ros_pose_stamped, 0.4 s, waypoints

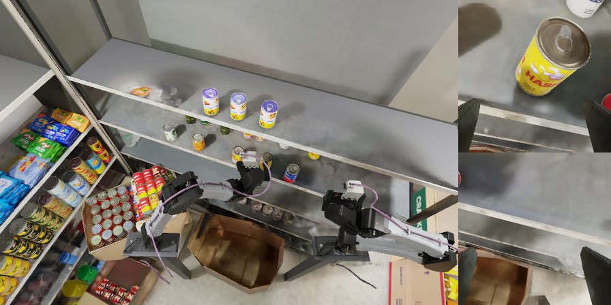R 156 -357 149, 90 -8 -43, -9 -100 0, 87. L 327 -54 88, 91 -29 -29, -19 -93 32, 87. Camera -242 69 1100, 54 1 -84, 2 -100 0
right_pose: {position: {x: 0.1558, y: -0.3571, z: 0.1485}, orientation: {x: 0.845, y: -0.037, z: 0.533, w: 0.022}}
right_gripper: {position: 0.0870}
left_pose: {position: {x: 0.3274, y: -0.0535, z: 0.0877}, orientation: {x: 0.803, y: 0.014, z: 0.566, w: 0.189}}
left_gripper: {position: 0.0866}

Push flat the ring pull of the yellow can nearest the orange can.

left_pose: {position: {x: 0.3404, y: 0.0029, z: 0.0921}, orientation: {x: 0.788, y: -0.110, z: 0.597, w: -0.099}}
left_gripper: {position: 0.0870}
